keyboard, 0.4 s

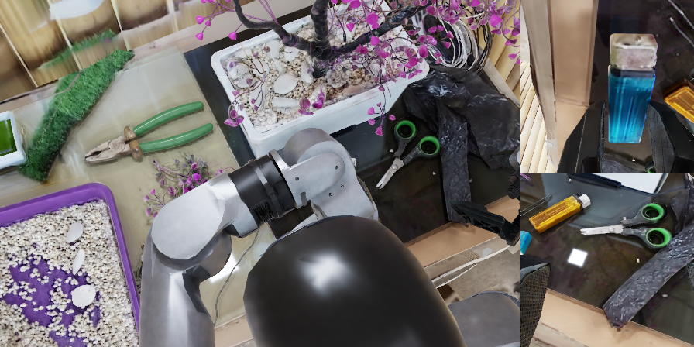R 262 655 297, -60 57 56, 70 3 72, 82. L 114 715 247, 22 97 12, -53 2 85, 23. Camera 761, 0 90 43, 100 0 0

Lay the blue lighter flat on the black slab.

L> d5 f17 w2 x13
